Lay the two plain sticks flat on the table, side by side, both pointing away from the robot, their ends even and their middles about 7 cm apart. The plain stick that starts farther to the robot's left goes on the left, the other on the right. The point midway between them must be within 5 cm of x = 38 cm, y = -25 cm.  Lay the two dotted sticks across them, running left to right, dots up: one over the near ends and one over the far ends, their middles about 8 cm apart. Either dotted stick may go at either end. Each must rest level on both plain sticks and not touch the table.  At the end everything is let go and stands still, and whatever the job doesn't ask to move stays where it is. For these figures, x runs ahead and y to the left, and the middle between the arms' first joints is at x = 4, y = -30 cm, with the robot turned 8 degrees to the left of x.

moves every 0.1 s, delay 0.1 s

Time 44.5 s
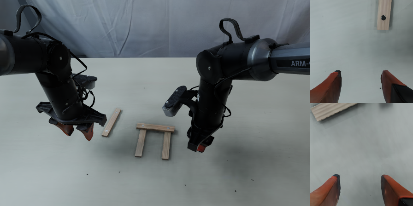C546 R530608324502600498552501585044 L454607329500600499597499475044

R531495481502511501500 L521507526
R533495480502511501500 L522509529
R530496482502510501500 L521509527
R527496484502509501500 L519510523
R524497487502508501500 L516510518
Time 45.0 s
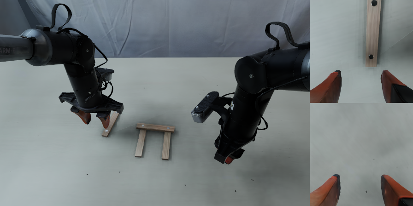C546 R544606315502600497564501577044 L461611341500600499597499475044

R521497489502507501500 L513510515
R517498491502506501500 L511508512
R511498493502505501500 L509505508
R509499495502504501500 L507505505
R508499496502504501500 L506506503
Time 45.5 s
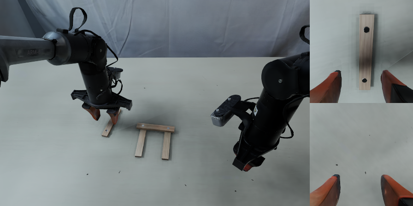C546 R552605310502600497570501572044 L465615347500600498597499476044

R508499496502503501500 L505507503
R507500496502503501500 L506507503
R507500496501503501500 L506507504
R507500496 L507507505
R505499498 L506504505
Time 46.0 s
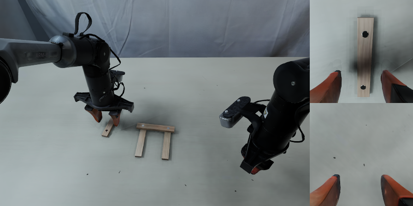C546 R555604308501600498573501569044 L466618347499600496597500476044

R502500499 L505502504
L505500503
L505499503
L505499503
L504499503
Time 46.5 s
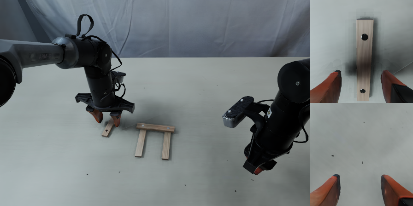C546 R556604308501600498573501568044 L466619348499600496597500476044

L503500502
L502500501
hold
hold
hold
